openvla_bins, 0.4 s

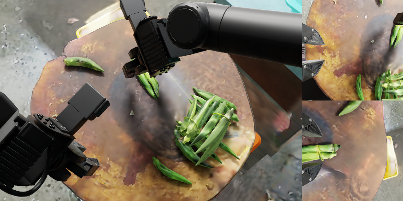R -18 -84 878, -15 9 98, 92 -36 17, 54. L -132 116 698, 18 21 96, 74 62 -27, 32. Camera 957, 0 -40 -92

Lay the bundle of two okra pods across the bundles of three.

127 129 138 128 128 128 125 128 128 128 128 128 128 78
